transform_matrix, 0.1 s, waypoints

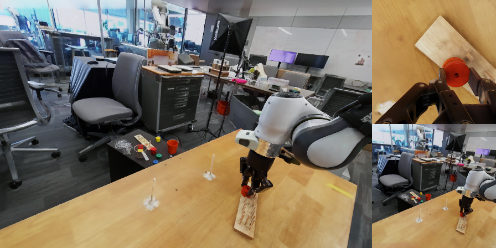R 600 21 41, 0 -1 -100, -92 38 -1, 36. Camera 447 486 466, 67 -59 -44, -61 -78 12
matrix: -0.382 -0.924 0.003 0.600 -0.924 0.382 -0.011 0.021 0.009 -0.007 -1.000 0.041; gripper: 0.036

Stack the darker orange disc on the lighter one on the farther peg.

matrix: -0.384 -0.923 -0.002 0.602 -0.923 0.384 -0.008 0.022 0.008 -0.001 -1.000 0.039; gripper: 0.000
